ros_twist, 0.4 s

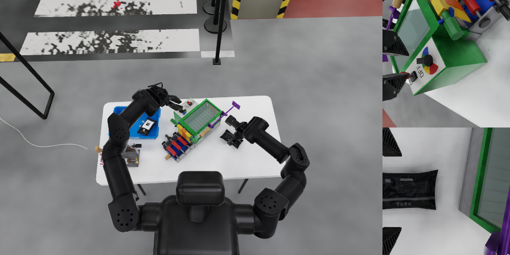R 548 -241 60, 25 19 -95, 79 -60 9, 108. L 667 100 249, 20 -62 -76, 97 23 7, 30. Camera -93 15 1377, 47 1 -88, 1 -100 -1

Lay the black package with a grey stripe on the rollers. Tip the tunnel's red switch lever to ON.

right_twist: {linear: {x: 0.019, y: 0.016, z: -0.086}, angular: {x: 0.01, y: 0.00, z: 0.02}}
right_gripper: {position: 0.108}
left_twist: {linear: {x: 0.019, y: -0.027, z: 0.004}, angular: {x: 0.72, y: -0.98, z: -0.83}}
left_gripper: {position: 0.006}
